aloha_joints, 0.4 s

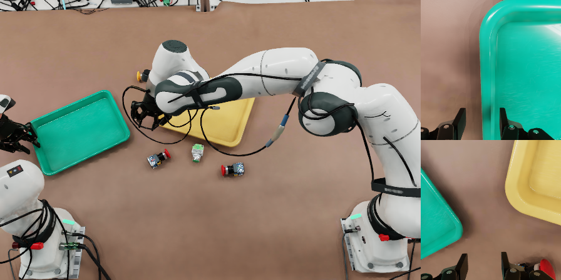R joints 44 53 23 -73 7 136 57, 331 216 99, -21 37 -90, -13 -93 -35, 42. L joints 37 2 -10 -158 -20 144 20, 286 636 37, -13 -31 -94, 44 -87 23, 42. Camera -242 -20 1168, 43 1 -90, -2 -100 -2
[0.650, 0.037, -0.178, -2.766, -0.357, 2.519, 0.343, 0.47, 0.771, 0.932, 0.403, -1.273, 0.117, 2.378, 1.003, 0.48]

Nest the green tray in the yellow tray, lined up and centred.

[0.644, 0.075, -0.191, -2.776, -0.416, 2.563, 0.379, 0.40, 0.771, 0.932, 0.403, -1.273, 0.117, 2.379, 1.003, 0.47]
